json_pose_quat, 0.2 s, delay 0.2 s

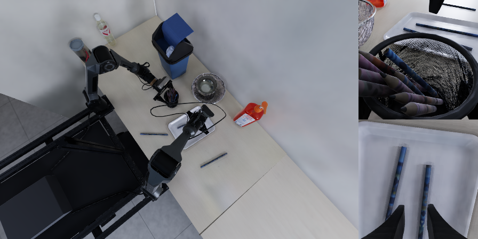R 399 -172 71, 17 4 -98, 3 -100 -4, 25. L 373 64 67, 23 -88 -41, -97 -26 0, 86. Camera 191 -265 911, 16 21 -97, 79 -61 0
{"right": {"position": [0.399, -0.172, 0.071], "rotation": [0.020, -0.996, -0.016, -0.088], "gripper": 0.025}, "left": {"position": [0.373, 0.064, 0.067], "rotation": [0.331, 0.666, -0.512, 0.428], "gripper": 0.086}}

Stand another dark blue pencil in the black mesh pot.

{"right": {"position": [0.396, -0.182, 0.058], "rotation": [0.004, -1.000, 0.014, -0.016], "gripper": 0.026}, "left": {"rotation": [0.332, 0.666, -0.512, 0.429], "gripper": 0.070}}
